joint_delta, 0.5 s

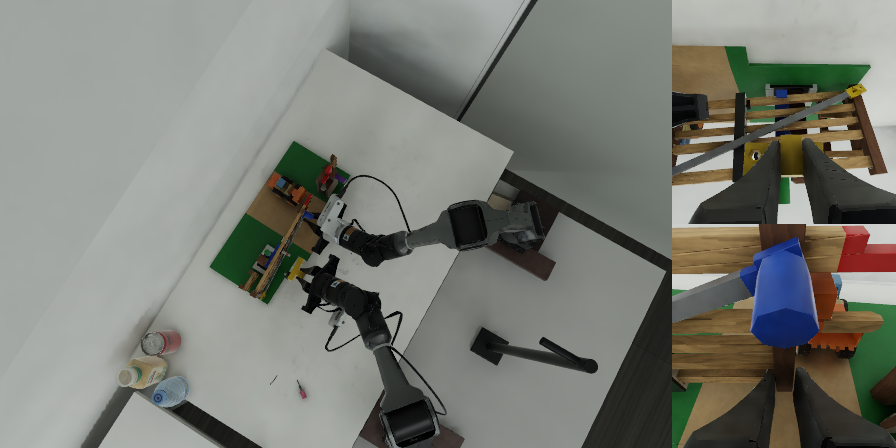R joints 42 126 -71 69 -38 -44, 474 -49 48, 88 -1 -48, 1 -100 3, 12. L joints -41 103 -68 50 36 102, 406 88 123, 69 3 -73, -3 100 2, 14. Camera 291 131 1440, 8 -14 -99, -86 -50 0

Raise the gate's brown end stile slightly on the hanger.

R500500500500500500497 L503492500507493498486
